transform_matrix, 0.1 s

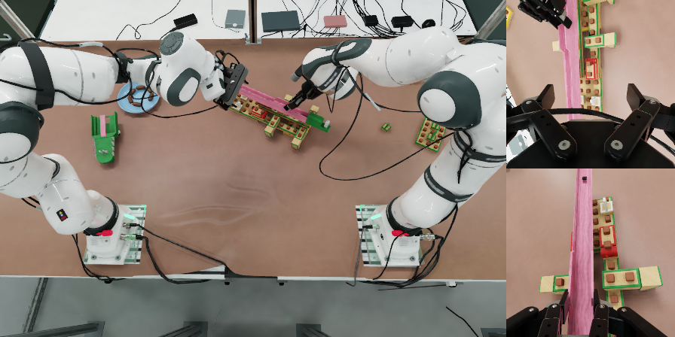R 457 -151 135, 6 57 -82, 83 -49 -28, 31. L 394 37 282, 24 -44 -87, -77 46 -44, 88. Camera -268 -27 1087, 42 2 -91, 0 -100 -2
right matrix: 0.558 0.828 0.056 0.457 0.663 -0.485 0.570 -0.151 0.500 -0.280 -0.820 0.135; gripper: 0.031
left matrix: -0.596 -0.767 0.240 0.394 -0.771 0.463 -0.437 0.037 0.224 -0.445 -0.867 0.282; gripper: 0.088

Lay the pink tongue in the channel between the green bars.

right matrix: 0.530 0.845 0.075 0.455 0.679 -0.475 0.559 -0.160 0.508 -0.246 -0.826 0.137; gripper: 0.000
